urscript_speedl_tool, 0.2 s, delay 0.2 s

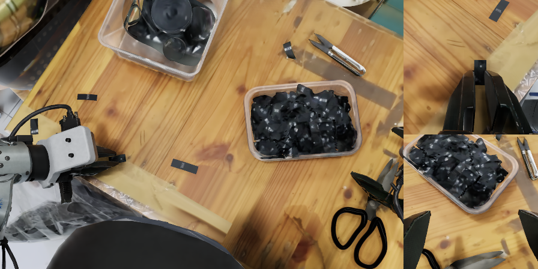R 244 631 112, -53 66 54, 72 1 70, 82. L -138 696 116, 75 65 15, 21 -2 -98, 9. Camera 723, 0 98 22, 100 0 0

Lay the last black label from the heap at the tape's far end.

speedl(in_tool([0.000, 0.000, 0.000, 0.00, 0.00, 0.00]), a=5) # right
rq_move(0) # right
speedl(in_tool([0.004, -0.004, -0.001, -0.01, 0.02, 0.03]), a=5) # left
rq_move(255) # left
